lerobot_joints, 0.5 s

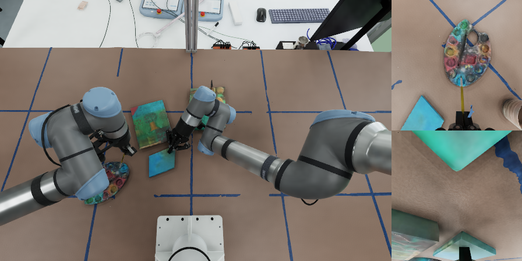R joints 33 -21 20 -17 155 130, 388 90 26, -57 49 -66, -65 -76 -1, 0. L joints -35 -117 -111 -72 -117 -200, 364 252 135, -15 14 -98, 65 76 1, 5. Camera 194 -4 829, 34 -2 -94, -1 -100 2
{"right_j1.pos": 32.5, "right_j2.pos": -21.0, "right_j3.pos": 20.1, "right_j4.pos": -17.0, "right_j5.pos": 155.4, "right_j6.pos": 129.8, "right_grip.pos": 0, "left_j1.pos": -34.9, "left_j2.pos": -116.6, "left_j3.pos": -111.5, "left_j4.pos": -71.8, "left_j5.pos": -117.3, "left_j6.pos": -199.7, "left_grip.pos": 5}

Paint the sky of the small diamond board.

{"right_j1.pos": 32.3, "right_j2.pos": -21.1, "right_j3.pos": 19.9, "right_j4.pos": -17.3, "right_j5.pos": 155.0, "right_j6.pos": 129.8, "right_grip.pos": 0, "left_j1.pos": -35.2, "left_j2.pos": -116.4, "left_j3.pos": -112.5, "left_j4.pos": -70.9, "left_j5.pos": -117.4, "left_j6.pos": -199.5, "left_grip.pos": 0}
